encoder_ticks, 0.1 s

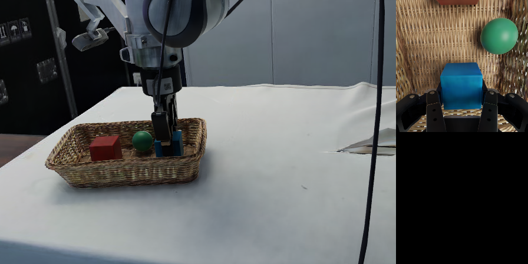R joints 17 28 -12 -124 12 150 -17, 560 42 38, -1 0 -100, 21 -98 0, 51. Camera 244 770 388, 31 -87 -38, -95 -29 -9
2245,2369,1907,643,2182,3759,1855,51

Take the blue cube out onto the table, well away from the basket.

2252,2337,1896,640,2168,3729,1863,11
